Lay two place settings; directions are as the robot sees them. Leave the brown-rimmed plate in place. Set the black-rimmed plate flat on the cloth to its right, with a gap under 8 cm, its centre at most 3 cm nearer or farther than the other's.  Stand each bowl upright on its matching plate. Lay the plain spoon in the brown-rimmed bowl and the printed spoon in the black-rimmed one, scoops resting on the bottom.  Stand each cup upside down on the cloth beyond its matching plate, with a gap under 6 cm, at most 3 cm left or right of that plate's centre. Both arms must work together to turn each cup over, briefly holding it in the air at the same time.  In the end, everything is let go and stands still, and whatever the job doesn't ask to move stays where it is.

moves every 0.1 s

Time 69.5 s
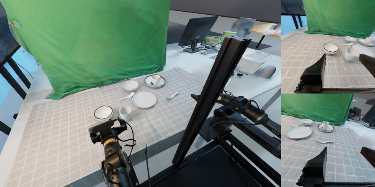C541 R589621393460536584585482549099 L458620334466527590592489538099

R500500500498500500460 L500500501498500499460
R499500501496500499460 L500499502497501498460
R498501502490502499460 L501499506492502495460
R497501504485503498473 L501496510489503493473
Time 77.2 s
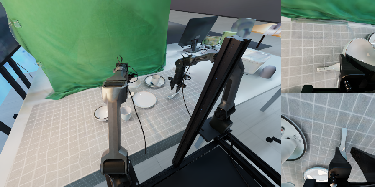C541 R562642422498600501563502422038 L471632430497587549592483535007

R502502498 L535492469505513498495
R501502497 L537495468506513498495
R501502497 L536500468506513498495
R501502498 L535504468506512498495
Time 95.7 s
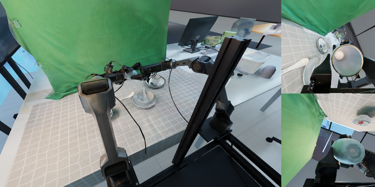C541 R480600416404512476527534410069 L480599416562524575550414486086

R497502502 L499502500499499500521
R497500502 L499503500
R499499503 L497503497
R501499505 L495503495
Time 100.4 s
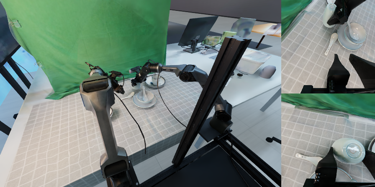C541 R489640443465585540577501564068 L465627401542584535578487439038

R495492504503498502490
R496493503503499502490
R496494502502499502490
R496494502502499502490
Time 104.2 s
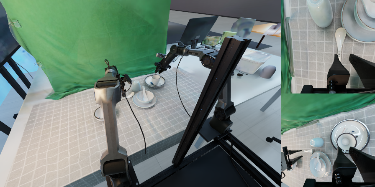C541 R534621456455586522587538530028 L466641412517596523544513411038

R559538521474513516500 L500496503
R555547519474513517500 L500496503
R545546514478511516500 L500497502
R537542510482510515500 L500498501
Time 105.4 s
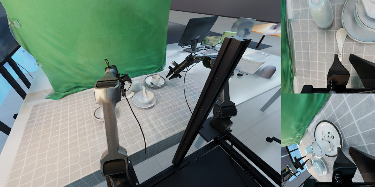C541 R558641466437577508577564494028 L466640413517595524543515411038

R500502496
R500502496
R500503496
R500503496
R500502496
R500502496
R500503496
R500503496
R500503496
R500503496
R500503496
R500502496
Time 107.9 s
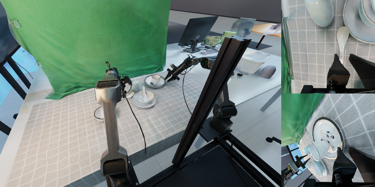C541 R554647465435576504576565492028 L466645414517596524543515411038

R487514503 L503528503
R491509503 L503524503
R495504503501501500472 L503518502
R497501503501501500472 L502514501
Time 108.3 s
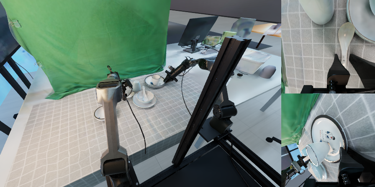C541 R551650465435576504576565492012 L467651414516596524542515411038

R498500503501501500487 L502509500
R498501503502500499492 L502508500
R498501503502500499492 L502508499500499499462
R498501503502500499492 L501509499500499499462
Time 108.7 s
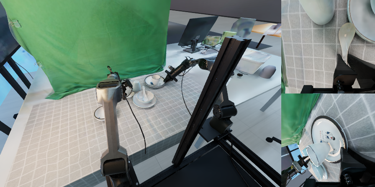C541 R551649465435576504575565492009 L467652415517595525543516411019

R497497503 L501508499500499499477
R497492503502500500492 L501507499499499499487
R497485503 L501507498499499499487
R498478503 L501507498499499499487
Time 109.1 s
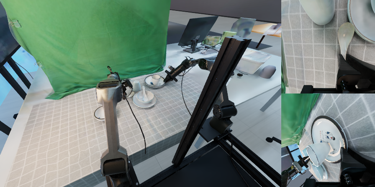C541 R551649465435576504576565491009 L467652415517595525542516411014

R498466504 L501505498
R497455503503500501492 L501502498
R497444502503500502492 L500495496499499500490
R497436501503500503492 L498488494499500501490
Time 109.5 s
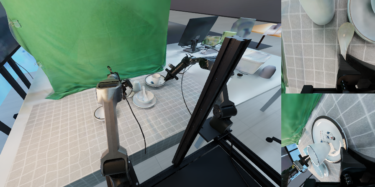C541 R552644464438578503578562491009 L467652415516595525542516411014

R500438496504500504492 L491476485499502506490
R503445490504499504492 L483466477499504510490
R509461482503498503492 L471462463498506517490
R514475476502497503492 L461463453497508521490
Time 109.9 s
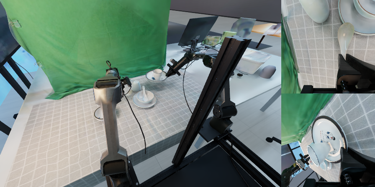C541 R554633461437578503577563493009 L462640408506597525534521409014

R517488470502496503492 L451467443495510526490
R519494467502495503492 L445471438493511529490
R518496467503496503492 L441478434490511531490
R517497470504496504492 L440482433488512531490
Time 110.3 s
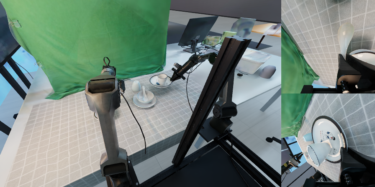C541 R561637449438578496578562496009 L448631392482596521517524404014

R517499471505496504492 L445491438486511528490
R517501471505496504492 L450498444485510525490
R517503471504497504492 L461505457487507519490
R516505471503497504492 L470509466490506514490
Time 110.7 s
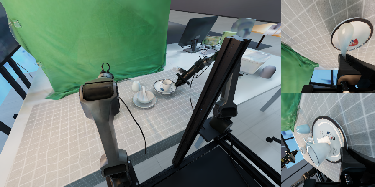C541 R569642436437578494578563501009 L431630372456590508499508400014

R513504475503497503492 L482510481494504508490
R510502479503497503492 L489509491498502504490
R505497487503498504492 L494505497
R501494492502499504492 L496504498
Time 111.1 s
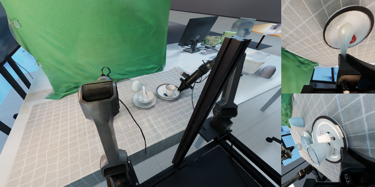C541 R573647429438578492578563505009 L429632369452588506496505400014

R498490497502500504492 L497503498
R496488499501501504492 L497503497
R496488501501501504492 L497502497
R495488501501501504492 L497502497
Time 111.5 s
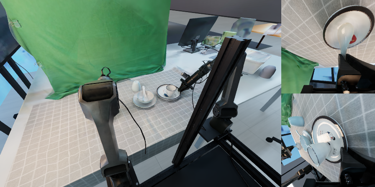C541 R574647428437578493578563506009 L429632369452588506496505400014

R495488501501501503492 L497502498
R495488500501501503492 L497502498
R495488500500501503492 L497502497
R495487499500501504492 L497502498
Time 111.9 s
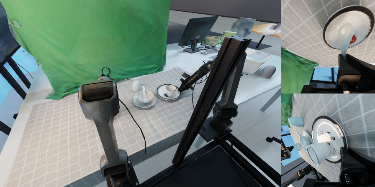C541 R574647429438578493578563506009 L429632369452588506496505400014

R495487499500501504492 L497502498
R495487499500501504492 L497502498
R495487500500501504492 L497502498
R495487500500501504492 L497502498
R495489499500500503492 L497502498
R495491498500500503492 L498501498
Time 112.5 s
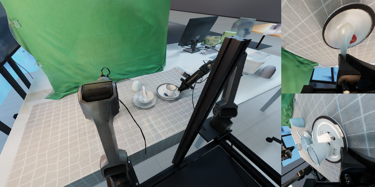C541 R574647429437578494577563506009 L428632368452587506496505400014

R495491498499500503492
R496491498499500503492
R496491498
R496491498
R496491498
R496491498
R496493499
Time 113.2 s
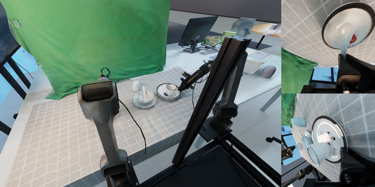C541 R573645428436577494576564506009 L428632368452587506496505400014

R497495500
R499497501
R499498501
R499498501
R499500501 L500502500
R500502501 L500503501
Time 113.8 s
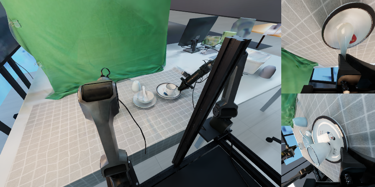C541 R573645428435576494576565505009 L428633368452587506496505400014

R500506502 L500508501
R500510502500500501492 L500512501500501501490
R500514502 L500516501
R501517502499500501492 L500518501
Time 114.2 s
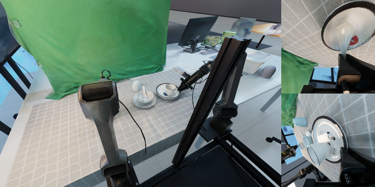C541 R573646429434575493575566505009 L427635368451587508496506400014

R502516501 L500515501
R502513501 L501512501
R501509501 L501508500
R501506500 L501506500
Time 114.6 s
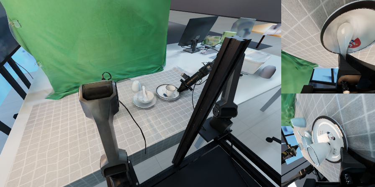C541 R573649429434575493574567505009 L427637368451587508496507400014

R502506500499500499518 L501505500499500500517
R502507499499499498518 L501505500499500500517
R502507500500499498513 L501505500499500500513
R504509501500500497500 L501505500
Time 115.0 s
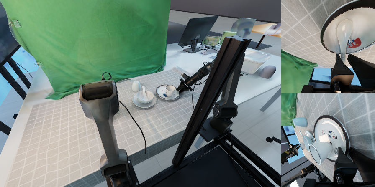C541 R572648428432573492573568504026 L427637368450586508496507400029

R507508502501500496500 L502502499
R508506502501500496500 L503499499
R513499503501500497500 L506491500
R517493503500500497500 L509483501500500499500
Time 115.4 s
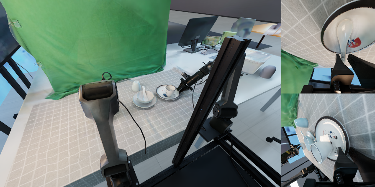C541 R573646429431573493573569503026 L427636368450586508496507400029

R517484506499504497500 L522474505504500497540
R515479508497507497500 L532470509507499494540
R506474513494515499540 L549472516512499490540
R498471517491521501540 L560476522516498486534
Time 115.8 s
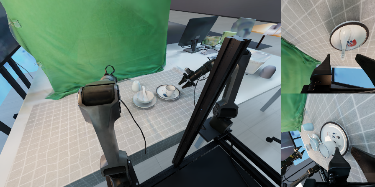C541 R575636432429571498571570493050 L437627372455588518497518402084

R489470523486527504540 L572481526518496482521
R482469528483532507539 L578485530519495478507
R478470530479533510526 L582488532518494475500
R476472530477533512510 L584489533517493474500
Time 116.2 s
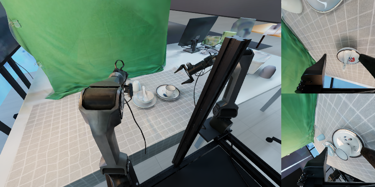C541 R569623440423563509554572457098 L461623380473591533508536407098

R477475531475531514500 L586489535515492472500
R477478531474529515500 L587491535512491471500
R481484528477525513500 L586496535508491471500
R484492525478521511500 L587499534506490470500
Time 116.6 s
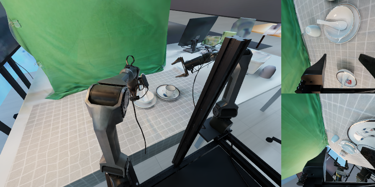C541 R560611448416551517524564427098 L487620391496590543529542414098

R490501520483515506500 L587500533504489470500
R494507516488511503500 L587501533502489470500
R499511512493507499500 L586503533500488470500
R501514510497505497500 L586504532499488469500
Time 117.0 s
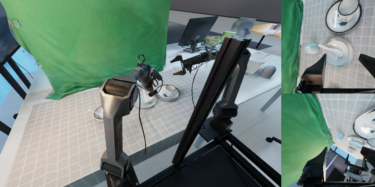C541 R557608450414547519512556418098 L514622402518587546551532420098

R503515510499504496500 L585506531497487470500
R503515509499503496500 L583506530496488470500
R503516509499503496500 L572507525496489474500
R503516509499503496500 L562507521496491477500
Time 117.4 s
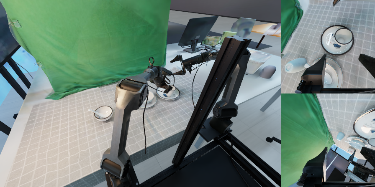C541 R557608450414547519512555418098 L537625411535581546568512428098

R503516508499503496500 L545504514497493484500
R503515508499503496500 L533502510498495488500
R503515508499503496500 L521500505499497493500
R503515508499503496500 L513498503500499495500
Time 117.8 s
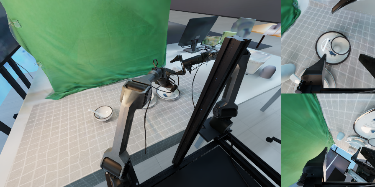C541 R557608451414546519511555417098 L545627414541579546573503432098

R503515508499503496500 L510497502500500497500
R503516508499503496500 L509497502
R503513507500502496500 L508498501
R502509504500501497500 L507499500
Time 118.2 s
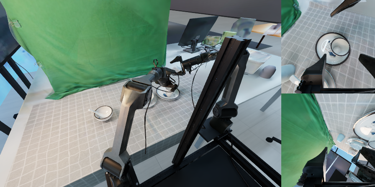C541 R558610452415548521510555417098 L546627414541578547573502432098

R502507502 L507500499
R502506502 L507500499
R502506502 L507500499
R502506502 L507500499
R502506502 L507500499
R502506502 L507500500
R501506501 L505499500
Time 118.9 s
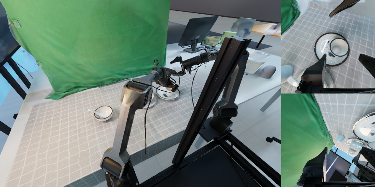C541 R558611452415549521511554417098 L547627414542578546573501432098

R501504501 L503499500
R500502500 L502499500
hold
L501498501
L501498501
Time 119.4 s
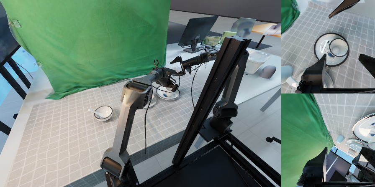C541 R558612453416549521511554417098 L548627414542578546573501431098

L503502503
L504506505
L508514509
L511520513
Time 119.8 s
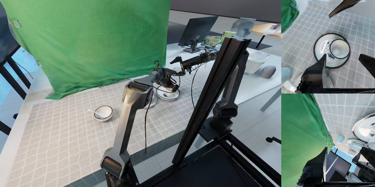C541 R558612453416549521511554417098 L549630416542578546573501431098

L514523516
L514524517501499499500
L512520515
L511516513
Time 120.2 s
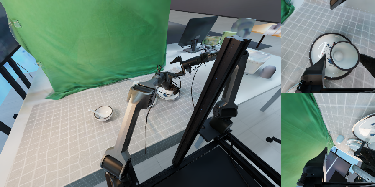C541 R558612453416549521511554417098 L553638420543578546573500432098

L508510509
L505505507
L502501504501500500460
L500499504501500500460
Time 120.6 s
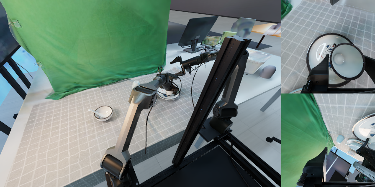C541 R558612453416549521511554417098 L555641422543578546573500432078

L499499502501500500462
L499499502501500501473
L499499502501500501473
L499499501501500500473
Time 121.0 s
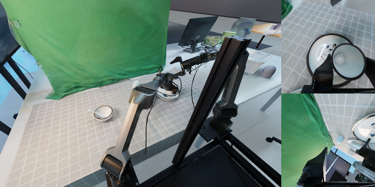C541 R558612453416549521511555417098 L555641422543578546574499432073

L499496501
L499493502
L498486502
L498479502501500499490
L492469505499497495490
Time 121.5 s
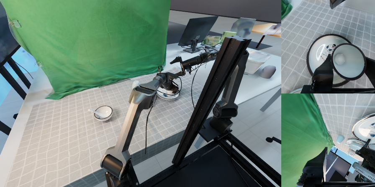C541 R558612452416549521511554417098 L556639422543578545573499432073

L486461509498494491490
L478454514495489483490
L469450520493485476490
L462450525491483469490
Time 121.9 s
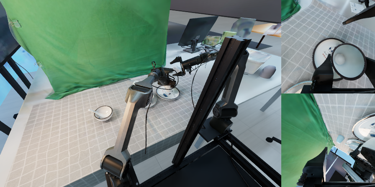C541 R558612452416549521511554417098 L551631425549575545578484440073

L459452527490481465490
R494497498497501502500 L458454528490481462490
R489494496494502504500 L459456528491482462490
R473489490485505509500 L460458526492484462490
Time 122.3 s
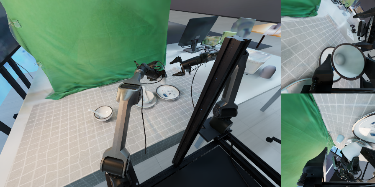C541 R556612452415549520510552415098 L536618437566555551574442467073

R459483485477507513500 L460462525493485462490
R450479481471508516500 L464470522494487466490
R449478480468508516500 L469477518495490471490
R461482484474507513500 L478484512497493479490
